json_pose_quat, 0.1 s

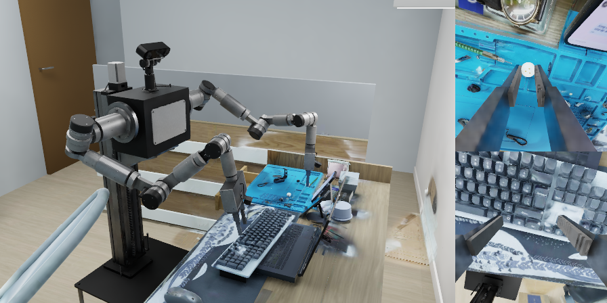R 598 -171 103, 20 6 -98, 27 -96 -1, 67. L 633 399 47, 0 1 -100, 32 -95 -1, 16. Base. Camera 1152 -1228 809, -47 81 -34, 87 50 0
{"right": {"position": [0.598, -0.171, 0.103], "rotation": [0.018, -0.985, -0.138, -0.106], "gripper": 0.067}, "left": {"position": [0.633, 0.399, 0.047], "rotation": [0.003, -0.987, -0.162, -0.001], "gripper": 0.016}, "base": [0.000, 0.000, 0.000]}

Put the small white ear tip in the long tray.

{"right": {"position": [0.598, -0.170, 0.103], "rotation": [0.017, -0.985, -0.138, -0.106]}, "left": {"position": [0.636, 0.397, 0.047], "rotation": [0.000, -0.987, -0.161, -0.005], "gripper": 0.010}, "base": [0.000, 0.000, -0.001]}
